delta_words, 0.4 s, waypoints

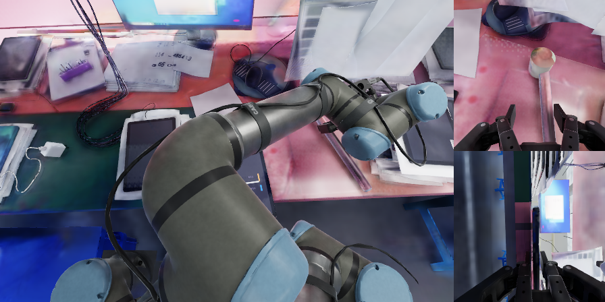R 64 744 127, -15 -1 99, 0 -100 -1, 18. L 324 642 393, -18 89 41, 92 1 40, 65. Camera 750, -1 91 42, 100 2 0

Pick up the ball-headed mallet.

R right 0 tipaway 0 close 18 L right 34 down 22 away 2 ccw 1 close 1
